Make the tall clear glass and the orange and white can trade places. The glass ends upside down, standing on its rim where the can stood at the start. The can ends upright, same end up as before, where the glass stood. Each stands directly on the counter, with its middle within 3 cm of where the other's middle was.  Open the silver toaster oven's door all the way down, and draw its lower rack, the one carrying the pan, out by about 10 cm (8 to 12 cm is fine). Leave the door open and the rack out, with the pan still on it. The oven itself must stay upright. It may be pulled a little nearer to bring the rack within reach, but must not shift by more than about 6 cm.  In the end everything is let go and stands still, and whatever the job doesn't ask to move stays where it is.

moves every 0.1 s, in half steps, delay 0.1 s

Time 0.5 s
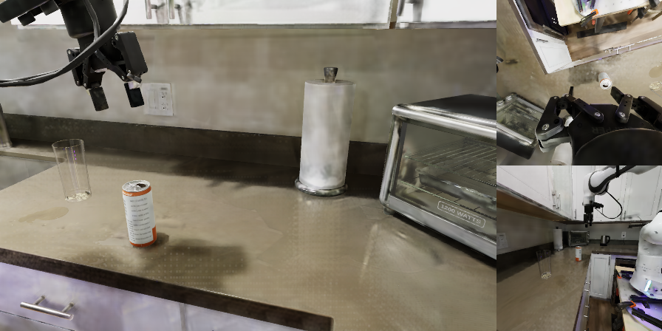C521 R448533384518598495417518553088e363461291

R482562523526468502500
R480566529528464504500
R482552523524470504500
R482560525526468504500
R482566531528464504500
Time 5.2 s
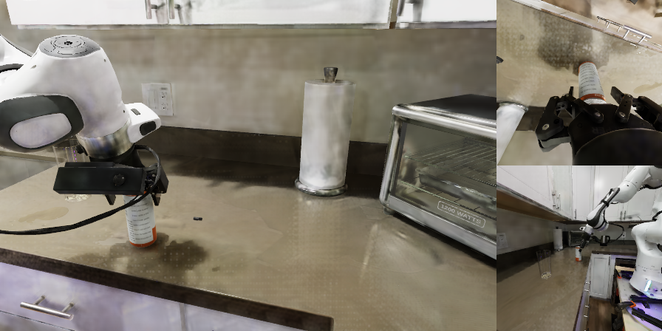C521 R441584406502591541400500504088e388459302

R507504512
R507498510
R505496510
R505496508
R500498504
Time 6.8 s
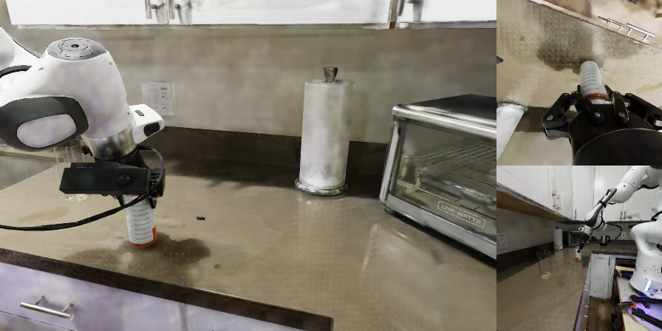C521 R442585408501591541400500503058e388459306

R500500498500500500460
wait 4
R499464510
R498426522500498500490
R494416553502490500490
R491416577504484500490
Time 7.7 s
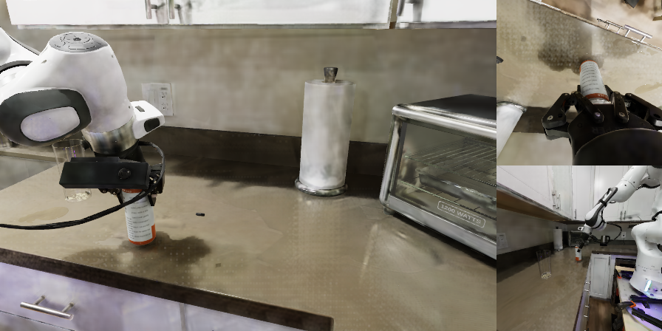C521 R442582409501592539400500502058e387459305

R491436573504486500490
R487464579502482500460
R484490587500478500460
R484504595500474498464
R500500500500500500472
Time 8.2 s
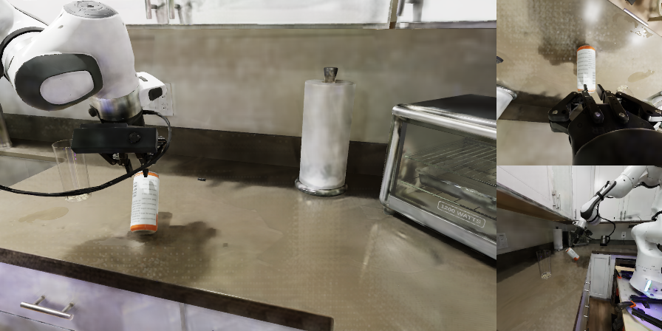C521 R438572424494591541401499490019e387459308

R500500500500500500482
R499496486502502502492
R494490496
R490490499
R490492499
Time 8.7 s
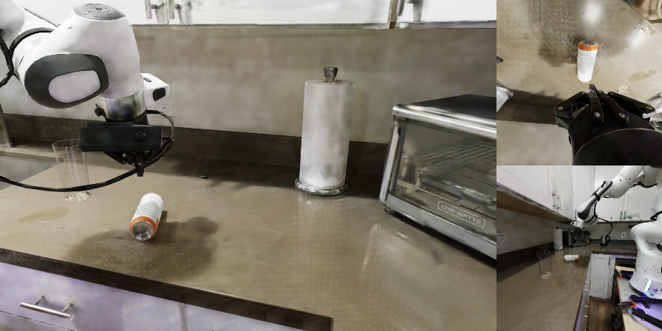C521 R440573424495592540400499491000e387459311

R490492499
R492484495490498499540
R493476488474500498540
R499480488462502497540
R507486491456504495540
R516518493451506491540
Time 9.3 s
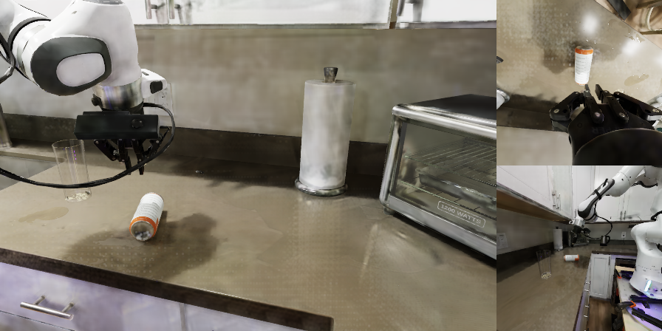C521 R437570421494596526401497488031e386459312

R520548497451506491540
R522554502461506491540
R522560506467504490538
R520554507473504492529
R519546507478504494520
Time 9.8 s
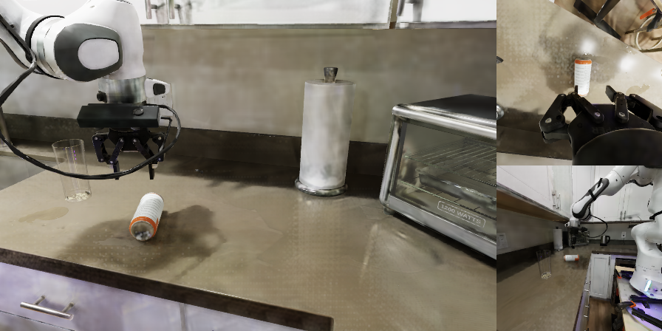C521 R438576419497600506401497490073e385460321

R517538507481504493510
R515530507483502493500
R513528507486502495500
R511526507488502495500
R511526507488504495500
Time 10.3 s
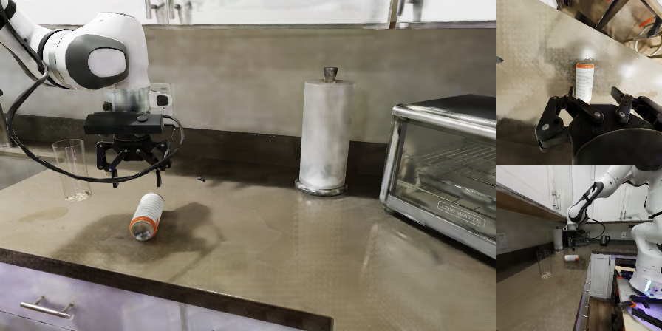C521 R439582419498600497400498490088e384462329

R511524507488504495500
R511518507490502497500
R511514509492502497500
R509510509494502496500
R509508509
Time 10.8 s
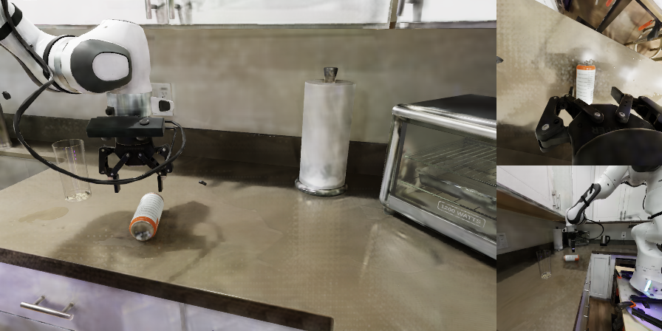C521 R439585419499600493400498491088e384463333

R507506508
R507506508
R507506508
R504504506
R504502502
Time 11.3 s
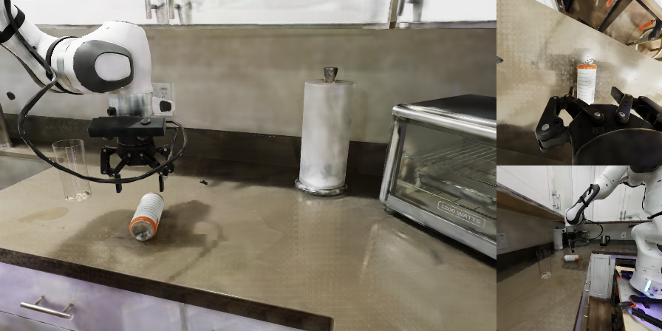C521 R440586420500600491400499492088e384463335

R502500500
hold
hold
hold
hold
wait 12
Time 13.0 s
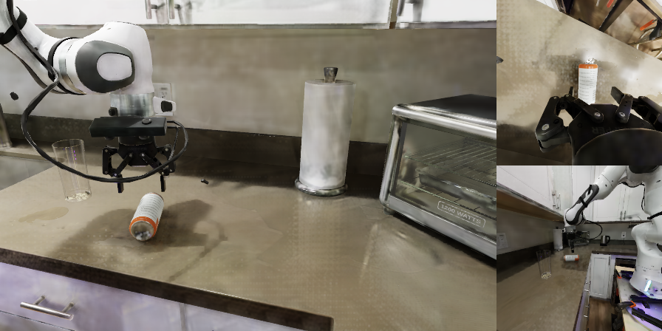C521 R441586420500600491400500492088e384464336

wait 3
R498522522
R497540546
R498556564
R505566576
R513562571502502498500
R520564559
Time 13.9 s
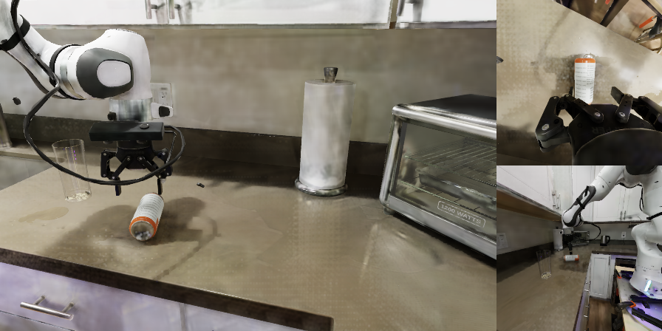C521 R437590424500599489400499492088e383466341

R521560547
R521554539
R520542535
R518536531
R516534529
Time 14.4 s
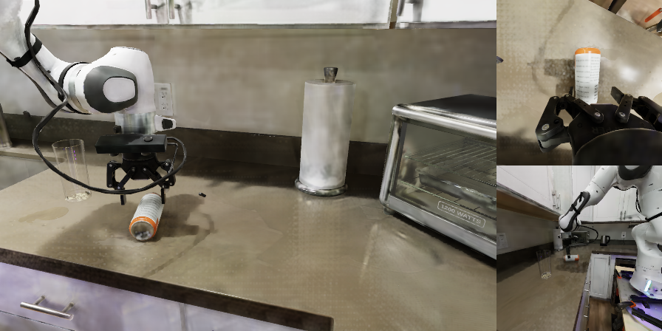C521 R438598428500599488400500493088e383469349

R516534527
R516536525
R516536523
R516536523
R514532523
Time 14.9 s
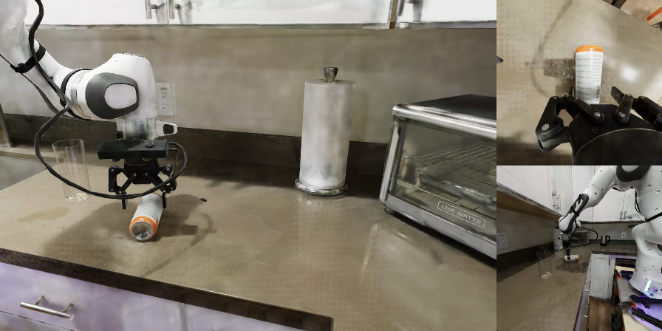C521 R438601428500599488400500493088e383471351

R514526523
R514522523
R514518523506498500500
R514516523506500500500
R513516519
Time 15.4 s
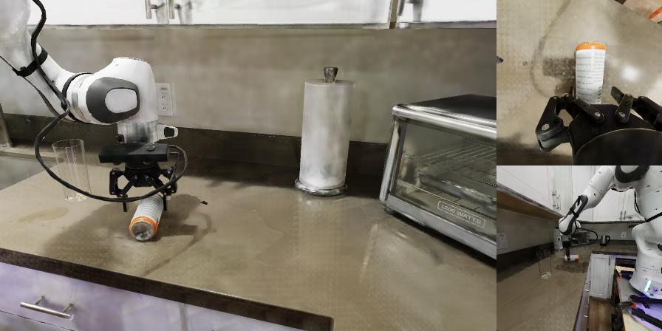C521 R439603429500599489400500493088e384472352

R509512513
R507506508
R502502504
hold
R498496500
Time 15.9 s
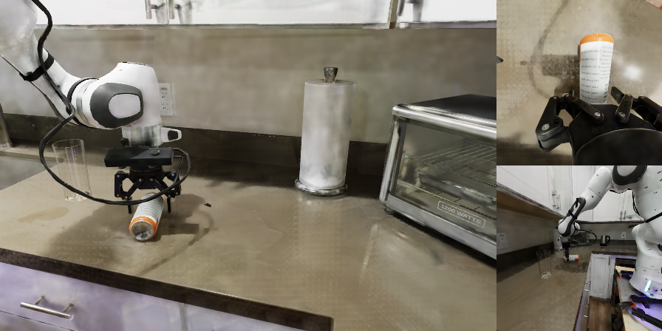C521 R440605431501600490400500493088e384473355

R498496498
R498496498
R498498496
R498498496
R498498496
R498498496
R498498496
R498498496
R498498496
R498498496
R496498496
R496498496
R496498496
R496498496
R496498498500500500460
R498498498500500500460
R498498498500500500460
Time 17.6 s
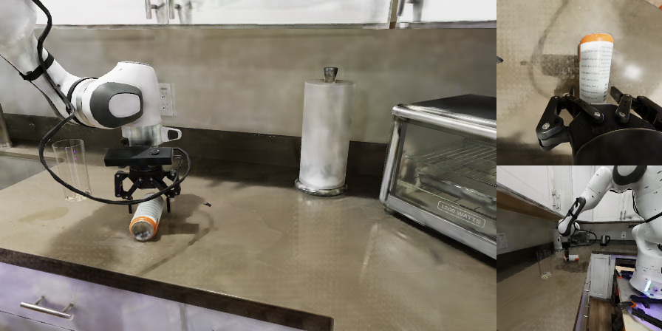C521 R440604431501600491400500493076e384473354

R500500498500500500460
R500500500500500500460
R500500500500500500460
R502500500500500500460
R502500500500500500460
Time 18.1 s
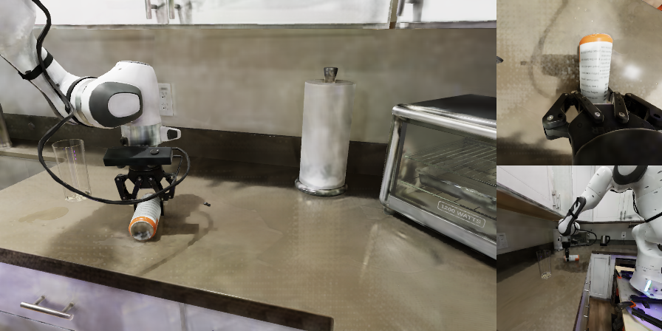C521 R440604431500600491400500493058e384472353

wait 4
R500468504512496503490
R499436510524494506490
R495418520539492511490
R492410525547490513490
R488420527551488515490
R486436529551488513490
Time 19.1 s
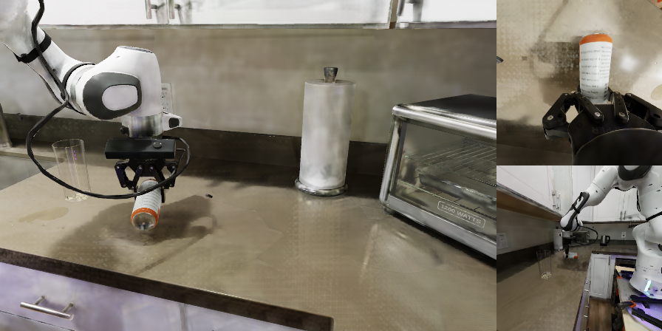C521 R440595434495600507401496490058e385468346

R484448533549488511490
R486456535549488511490
R489460539549488509490
R491460539549488509490
R495462538549488509490
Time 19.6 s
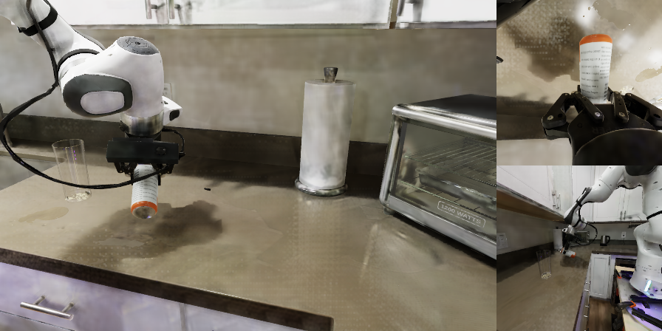C521 R437586441483590540403490480058e386465338

R495460538551488509490
R495462538551488509490
R489462541549488511490
R487464541549488511490
R489466543551486513490
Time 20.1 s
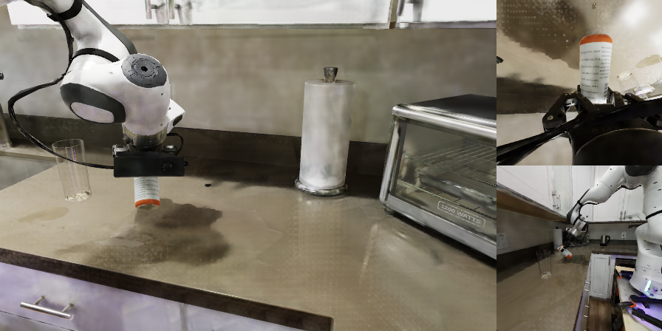C521 R435580447474573564404491472058e388464337

R489472545551486513490
R495478546551488511490
R497486546551488511490
R497488546551488511490
R499492544551488511490
